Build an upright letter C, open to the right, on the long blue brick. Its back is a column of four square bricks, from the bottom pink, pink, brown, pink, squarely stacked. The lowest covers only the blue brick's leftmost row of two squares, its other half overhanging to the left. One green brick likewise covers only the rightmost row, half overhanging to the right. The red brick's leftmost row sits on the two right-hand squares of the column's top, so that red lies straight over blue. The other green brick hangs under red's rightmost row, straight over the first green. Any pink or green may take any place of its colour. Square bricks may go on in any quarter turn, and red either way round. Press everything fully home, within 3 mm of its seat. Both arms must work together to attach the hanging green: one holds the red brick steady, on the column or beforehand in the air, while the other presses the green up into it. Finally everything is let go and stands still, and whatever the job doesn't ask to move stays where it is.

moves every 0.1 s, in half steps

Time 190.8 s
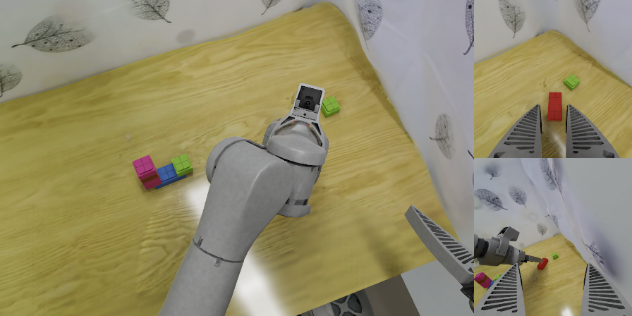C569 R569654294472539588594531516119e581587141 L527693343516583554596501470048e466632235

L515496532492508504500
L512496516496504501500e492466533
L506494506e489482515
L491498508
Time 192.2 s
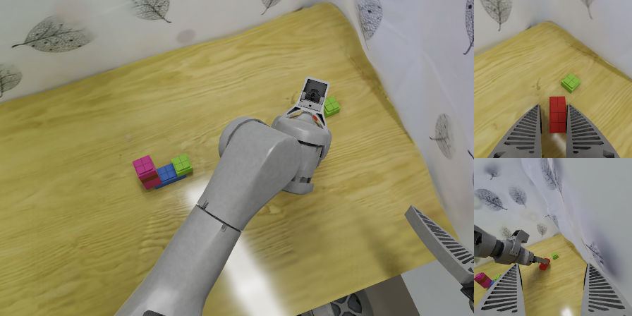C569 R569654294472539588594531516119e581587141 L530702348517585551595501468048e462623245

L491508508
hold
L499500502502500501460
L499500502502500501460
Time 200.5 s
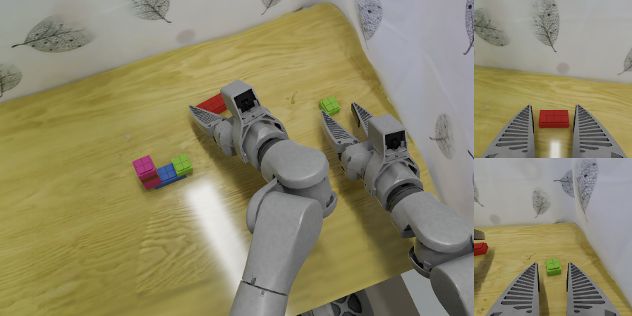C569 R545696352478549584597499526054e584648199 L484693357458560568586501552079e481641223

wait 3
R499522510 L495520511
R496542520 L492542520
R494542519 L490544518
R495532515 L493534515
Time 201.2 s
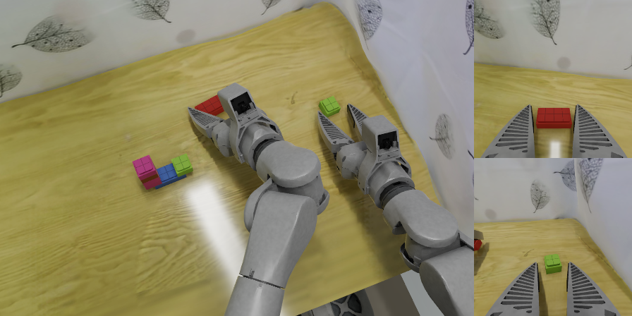C569 R545703355478549584597499526054e583648201 L483701360458560568586501552079e481640225

R497518510 L496518507e510496507
R499506504 L499504504e510498501
R499498502500498500460 L507504498500500500460
R500498500500498500460 L505504497499500502460
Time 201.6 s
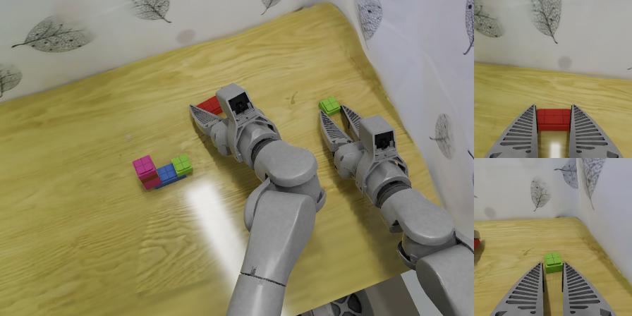C569 R544705356477549584596499527033e583648202 L482702360457559568585501552063e482639226

R502500501500500500465 L504504499499500502460
R503500499500500500472 L504502499498500499460
R503500499500500500472 L503502499498500499460
R501502498500500500472 L503504499
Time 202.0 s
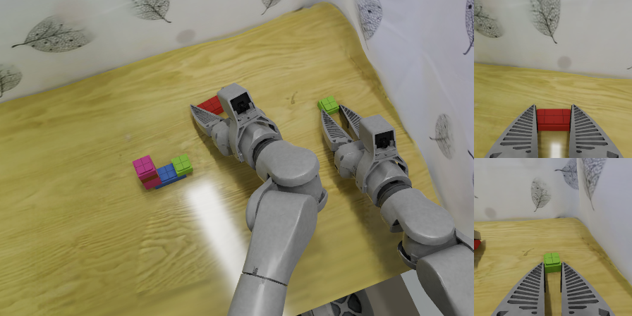C569 R544704356477549584596499527030e583649202 L482702361457559568585501552063e482639226

R501502498
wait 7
L501480496
L504458495
L506452495502512501490
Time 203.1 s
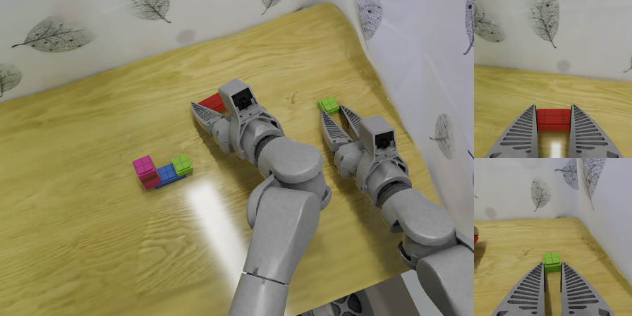C569 R544704356477549584596499527030e583648202 L484697360458560569586501551063e481640225

L510462495502524501490
L511480491500538500490
L515486492499548502490e427520450
L512490489501554504490e411508456
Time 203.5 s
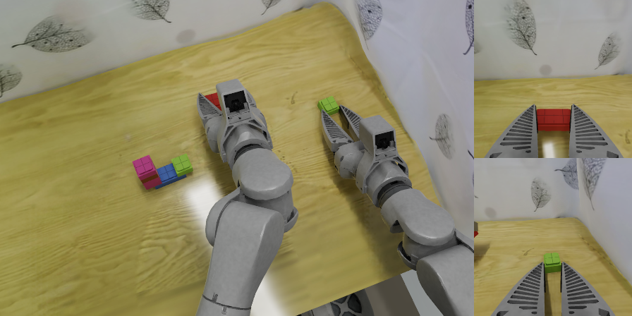C569 R544704356477549584596499527030e583648202 L489692359481559578597500524063e469643217

L510490488501554503490
R500476500 L508490488499556502490
R501452498 L502486492501556504490
R494446492 L502482494503556505490
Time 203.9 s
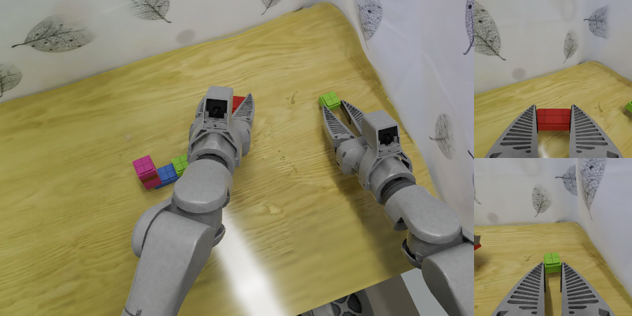C569 R544698356477548584596499527030e583648201 L494691357514560579599499483063e448638214

R486452485498498499490 L503482497503554505490
R447474467498492499490 L502480501503554503490
R415494451500486500490 L499482502503554503490
R396516438500484500490 L494478505503552503490
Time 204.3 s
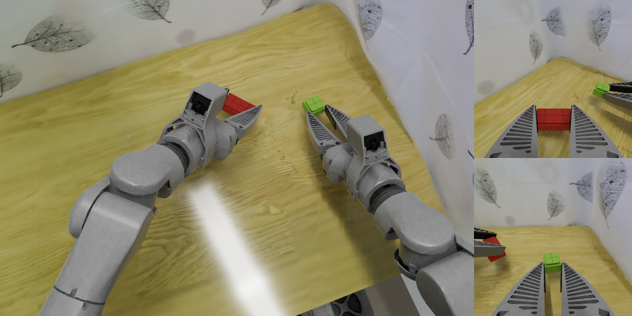C569 R532694349472549583594499533030e582648198 L500690354545559567584499445063e432624220

R389520438500482500490 L496476507503550503490
R395522446500484500490 L495476509505542504490
R406516458500486500490 L495476511505536504490
R424504487500490500490 L500482508504528501490
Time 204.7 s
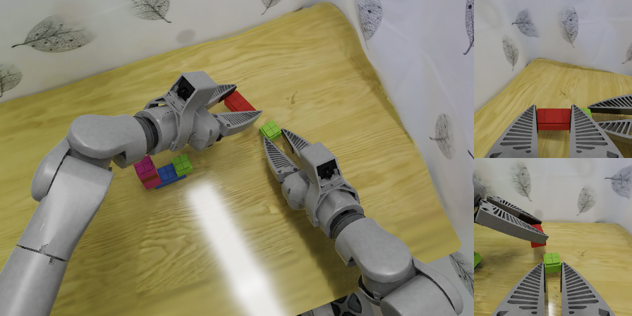C569 R512698339463549579590499543030e581647196 L501688353562560551564500423063e429614229

R437490514 L503482511504522501490
R456482528 L502488507504512501490
R468484528 L500490508
R484488518 L499496504
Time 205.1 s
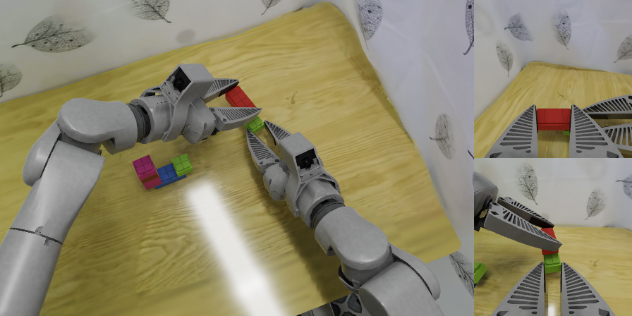C569 R505696343462549579590499544030e577647200 L501686354565559548558501419063e430611233

R489494507
R494498500
R494498500
R494496500
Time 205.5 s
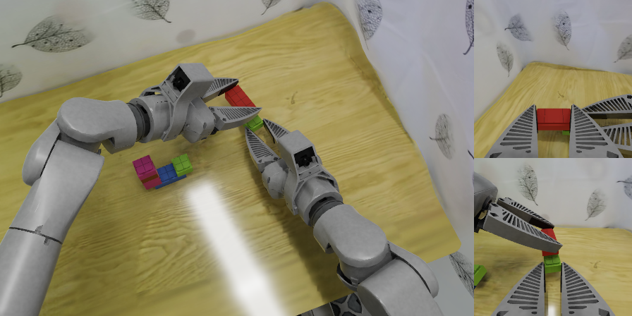C569 R505696343462549579590499544030e576647201 L501686354565559548558501419063e430611234

R494496500
R496498501
hold
hold
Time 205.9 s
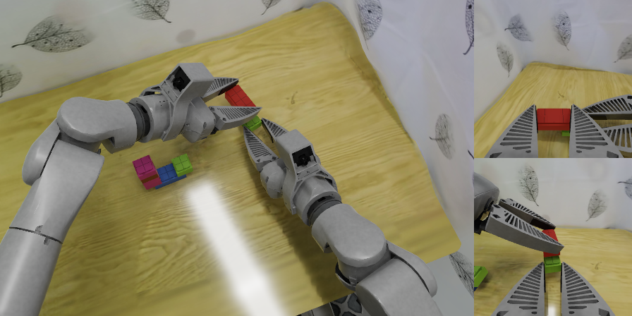C569 R504696343462548579590499544030e576647201 L501686354565559548558502419063e430611234

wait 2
R500498500502498501490
R502496501
R502496501
R502496501
hold
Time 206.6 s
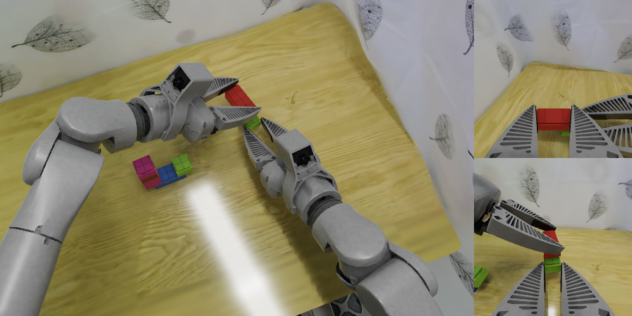C569 R504695343461548579589499545030e577648201 L501686354565559548558502419063e430611234

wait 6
R504500501
R504498501
hold
R500498500
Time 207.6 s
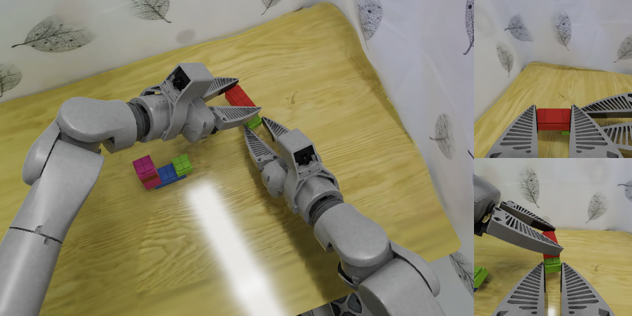C569 R504695343461548579589499545030e577648201 L501686354565559548558502419063e430611234

R500496500
R500494500
R500494500
R500492500
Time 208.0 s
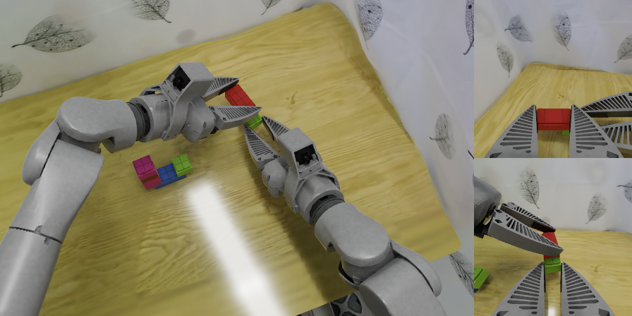C569 R504694343461548579589499545030e577648201 L501685355565559548558502419063e430611234

R499492502
R499494502
R499492504
R498490506
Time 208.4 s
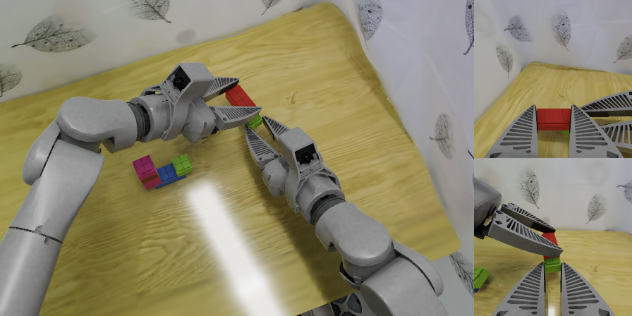C569 R504693343461548579589499545030e577648201 L501685354565559548558502418063e430611234

R498490506
R498492506
R498492506
R498492506
R498492506
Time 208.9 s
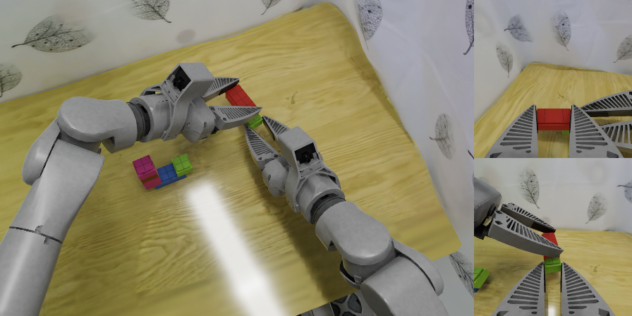C569 R504693343461548578589499545030e577648201 L501685354565559548558502418063e430611234

R498492506
R499492504
R499494504
R500500500
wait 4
R500500500500500500521 L501504498
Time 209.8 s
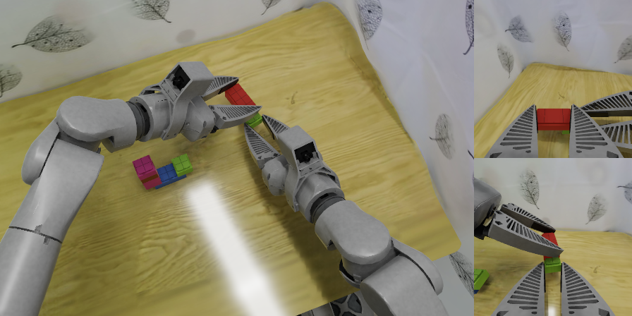C569 R504693343461548579589499545030e577648202 L501685355565559548558502419063e430611234

R500500500500500500521 L501504498
R500500500500500500519 L501504498
R501508496496500499505
R501508496
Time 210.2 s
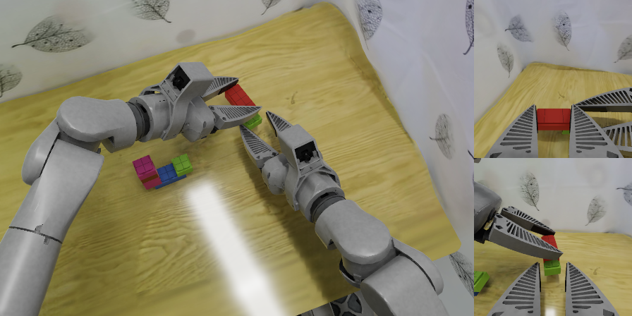C569 R504692344461548579589499545048e577648201 L501685355565559548558502419063e430611234

R501506496
hold
R510494480
R523486461498500499500
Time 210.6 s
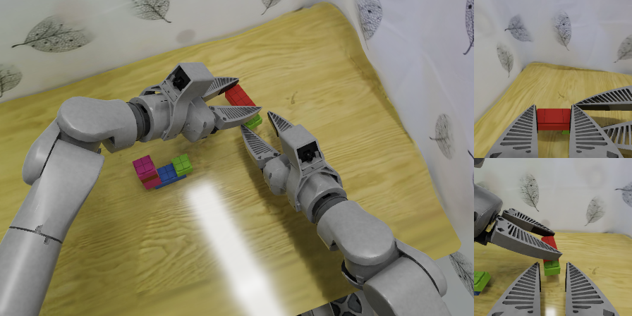C569 R505690342461548579590499545048e576647200 L501686355565559548558502419063e429611233

R548482440483508493500 L490494491500490500490
R568480429471516487500 L480488483500480500490
R574466431478522491500 L466484468498468499490
R545480457491514495500e489488469 L477494474498478499490e480520443
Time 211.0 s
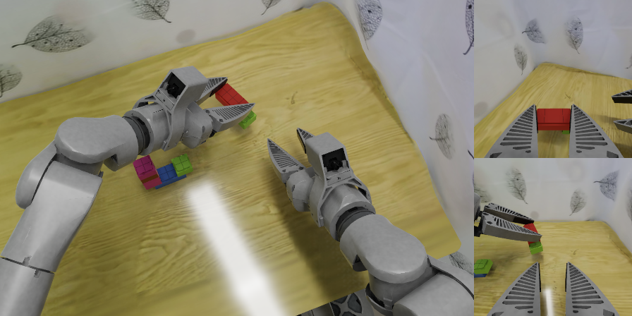C569 R518685332473559576594499535048e573645194 L496682353557559558570502429063e425614224

R515500478e508498488 L494508477497494501490e493510477
R530490465496510499500 L483492480498482499490
R553478451504516501500 L458474472500460500490
R558478447513518504500 L455482450498452499490
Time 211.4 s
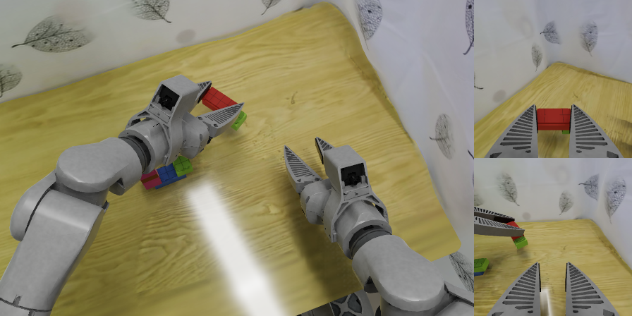C569 R526680326479557579597499526048e575642186 L489678350544558569583502445063e424619213

R544488459514512502500 L458490439496452499490
R532496466510508501500 L462490440496450499490
R516498482 L468486442499450497490
R505504489 L471482445499452496490
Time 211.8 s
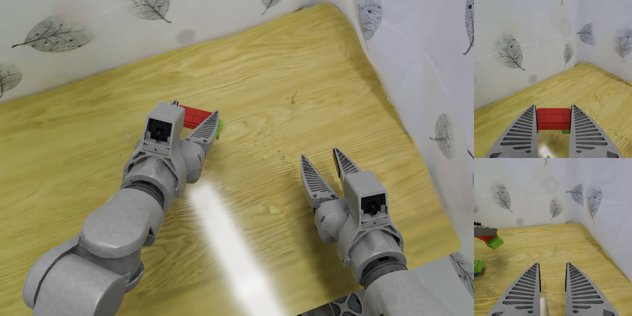C569 R531679322483552584598499521048e581636174 L477674340515559580598503480063e432632198

R499502496 L470480447497452495490
R499502496 L469476451499452496490
R499502496 L470474455501452496490e600554481
R499502496 L463474457501450496490e604544488
